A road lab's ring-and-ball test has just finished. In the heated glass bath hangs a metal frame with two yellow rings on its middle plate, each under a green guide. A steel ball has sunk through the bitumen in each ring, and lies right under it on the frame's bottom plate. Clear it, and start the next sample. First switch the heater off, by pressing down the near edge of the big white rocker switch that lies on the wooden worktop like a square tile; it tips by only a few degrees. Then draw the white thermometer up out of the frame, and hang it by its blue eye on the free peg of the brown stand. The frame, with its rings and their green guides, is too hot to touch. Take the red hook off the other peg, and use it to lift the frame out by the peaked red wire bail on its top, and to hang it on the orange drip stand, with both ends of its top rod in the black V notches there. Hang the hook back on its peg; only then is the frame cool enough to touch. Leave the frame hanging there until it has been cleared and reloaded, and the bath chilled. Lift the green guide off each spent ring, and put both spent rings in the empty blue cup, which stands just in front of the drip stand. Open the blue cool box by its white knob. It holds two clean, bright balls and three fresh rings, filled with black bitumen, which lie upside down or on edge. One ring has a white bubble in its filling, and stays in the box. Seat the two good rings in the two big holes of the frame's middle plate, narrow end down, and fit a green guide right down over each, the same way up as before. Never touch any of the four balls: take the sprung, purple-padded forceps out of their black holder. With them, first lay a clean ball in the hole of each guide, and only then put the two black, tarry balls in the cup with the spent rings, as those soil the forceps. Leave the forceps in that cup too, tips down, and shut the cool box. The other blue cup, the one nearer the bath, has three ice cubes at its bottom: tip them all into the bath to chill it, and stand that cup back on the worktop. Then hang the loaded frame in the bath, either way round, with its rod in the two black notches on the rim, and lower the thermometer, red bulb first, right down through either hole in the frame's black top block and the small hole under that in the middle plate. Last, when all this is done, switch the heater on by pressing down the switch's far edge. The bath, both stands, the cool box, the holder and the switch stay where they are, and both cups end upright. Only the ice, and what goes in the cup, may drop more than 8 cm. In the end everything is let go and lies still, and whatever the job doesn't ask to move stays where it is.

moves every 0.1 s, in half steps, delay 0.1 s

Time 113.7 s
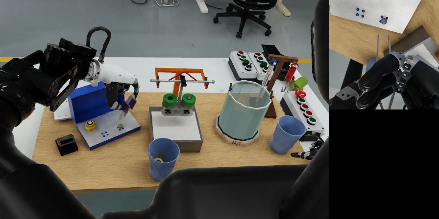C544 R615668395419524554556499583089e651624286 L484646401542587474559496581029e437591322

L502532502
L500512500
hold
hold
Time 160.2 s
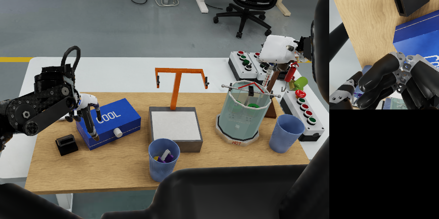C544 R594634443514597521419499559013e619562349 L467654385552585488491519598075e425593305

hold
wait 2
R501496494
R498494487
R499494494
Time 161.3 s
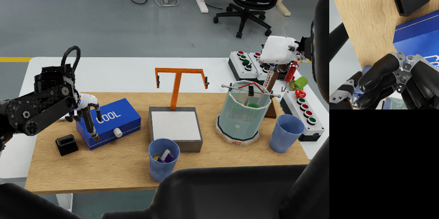C544 R594633441514597520419500559013e620560348 L467654385552585488491519598075e425593305

R498496487
R498496487
R500496492
hold
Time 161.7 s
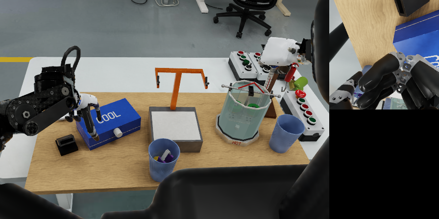C544 R594633439514597520419500559013e621558347 L467654385552585488491519598075e425593305

hold
hold
hold
R503490486 L483506521508492502482
R506480473 L466512544514484503482
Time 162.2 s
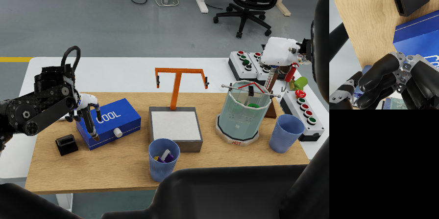C544 R594632438515597520419500559013e622557346 L466654386552585490490518598072e425593306

R514450454498498498491 L447522569520476504476
R521426437495498497491 L433526586527468506484
R520404431496498497491 L429532589528466504479
R519396428496498497491 L429534588528466504484
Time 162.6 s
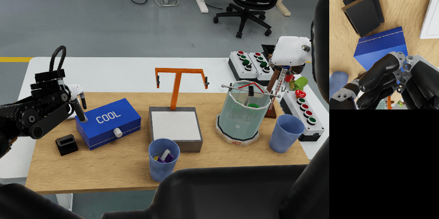C544 R599621425518597516419506558013e628547335 L452657405548586520468496595034e428599310

R508394432496498499491 L431532588527466506479
R496394440498498500491 L435532589527468506485
R464392456498500500491 L442534582524472505485
R435390466498504502491e485474472 L446540573522474504489
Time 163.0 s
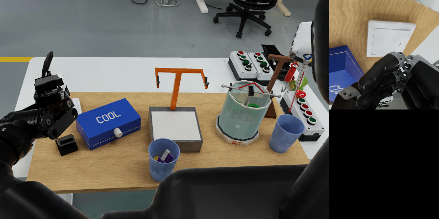C544 R598602411520598510419510558013e632539323 L436663424536580547447476581000e437608318

R405410495505506503491e467480501 L471546543512484502500
R395442515511510506491 L495554513502494500500
R407484518519510506491 L502532502
R423508515525510507491 L502514498
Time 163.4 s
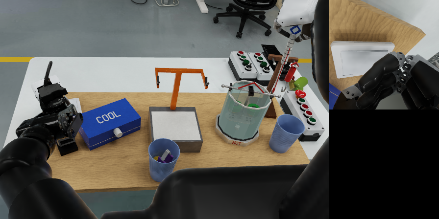C544 R578587413515597519423500564013e626535323 L432671429531578554441471575000e446614324

R462536505512506502491
R489546504e503518525
R497532504e509516518
R504518501
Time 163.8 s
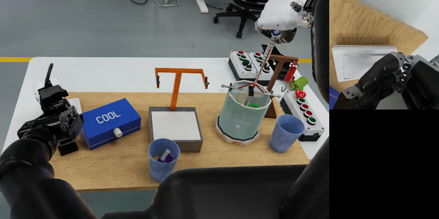C544 R573594414515596524425495566013e623536326 L432671429531578554441471575000e447615324

hold
hold
hold
R498508500
R498514500
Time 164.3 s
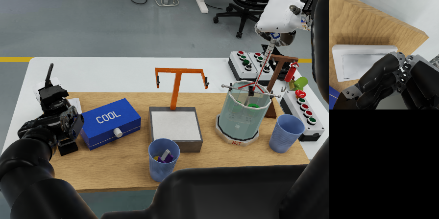C544 R574594414515596523425495566013e624537327 L433671429531578554441471576000e447615324

R498518500
R498518500
R498512500
R498504500
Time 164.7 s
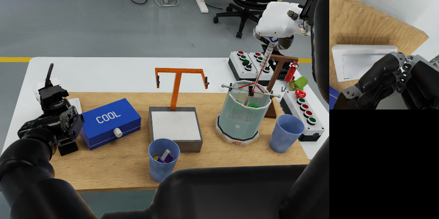C544 R573597414515596523425495566013e624537328 L433671429531578554441471576000e447615324

hold
hold
hold
hold
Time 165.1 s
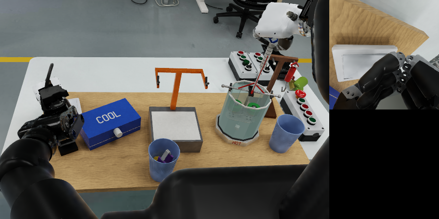C544 R573597414515596523425495566013e624537328 L433671429531578554441471576000e447615324

hold
hold
hold
hold
